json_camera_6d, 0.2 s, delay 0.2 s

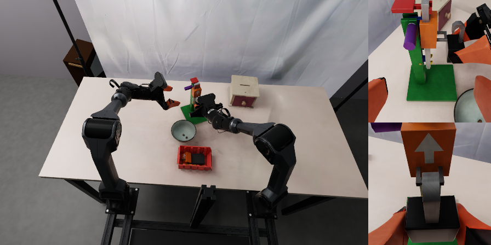R 79 -87 1007, -33 -40 86, 93 -29 22, 44. L -52 -124 947, 79 1 61, 38 78 -50, 90. Camera 943, 2 -54 -84
{"right": {"position": [0.079, -0.087, 1.007], "rotation": [-0.167, -0.870, -0.464, 0.930, -0.295, 0.218], "gripper": 0.044}, "left": {"position": [-0.052, -0.124, 0.947], "rotation": [0.480, -0.630, -0.611, 0.380, 0.777, -0.503], "gripper": 0.090}}

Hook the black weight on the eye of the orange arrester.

{"right": {"position": [0.076, -0.091, 1.012], "rotation": [-0.168, -0.871, -0.461, 0.930, -0.295, 0.219], "gripper": 0.000}, "left": {"position": [-0.052, -0.124, 0.948], "rotation": [0.481, -0.629, -0.610, 0.380, 0.777, -0.502], "gripper": 0.090}}
